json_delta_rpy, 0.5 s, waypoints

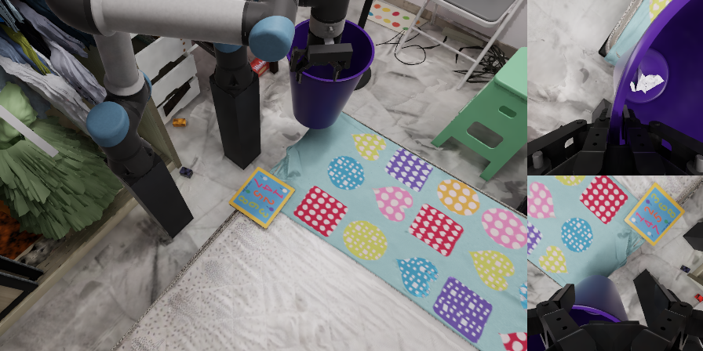R 407 175 915, 1 0 -100, -71 -71 -1, 85. L 242 475 802, 9 -12 -99, 59 -80 15, 8. Camera 722 -390 1578, -31 35 -89, 75 66 -1

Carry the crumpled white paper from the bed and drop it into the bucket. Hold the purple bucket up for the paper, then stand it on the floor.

{"right": {"position": {"x": -0.9, "y": -0.7, "z": -2.9}, "rotation": {"roll": -0.1, "pitch": 0.3, "yaw": 0.0}, "grip": 1.00}, "left": {"position": {"x": -126.9, "y": 129.9, "z": -39.8}, "rotation": {"roll": -0.7, "pitch": -0.3, "yaw": -15.0}, "grip": 0.00}}
